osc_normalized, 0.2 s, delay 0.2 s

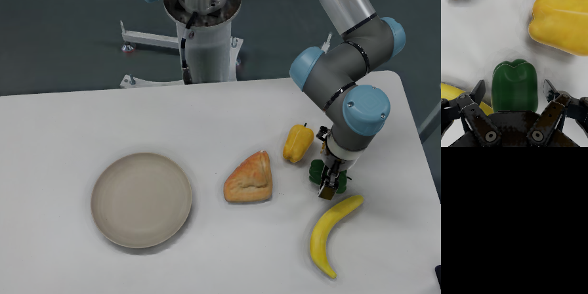R 534 445 23, -1 0 -100, -100 3 1, 88. Camera 987 304 969, -44 -10 -89, -25 97 1

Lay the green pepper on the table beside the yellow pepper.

[-0.002, -0.001, 0.215, 0.000, 0.000, 0.000, -1.00]
